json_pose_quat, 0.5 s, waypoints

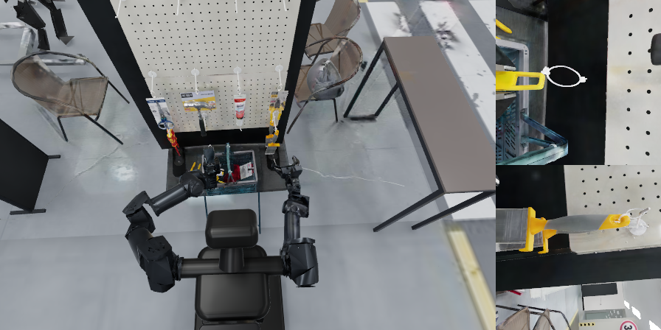R 606 -259 215, 98 22 -1, 21 -97 -11, 107. L 579 117 242, 80 6 -59, 8 -100 1, 20. Camera -114 -36 1505, 46 -2 -89, -3 -100 1
{"right": {"position": [0.606, -0.259, 0.215], "rotation": [0.114, -0.708, -0.039, -0.695], "gripper": 0.107}, "left": {"position": [0.579, 0.117, 0.242], "rotation": [0.015, -0.891, -0.037, -0.451], "gripper": 0.020}}

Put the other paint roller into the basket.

{"left": {"position": [0.566, 0.115, 0.161], "rotation": [0.013, -0.926, -0.040, -0.376], "gripper": 0.000}}
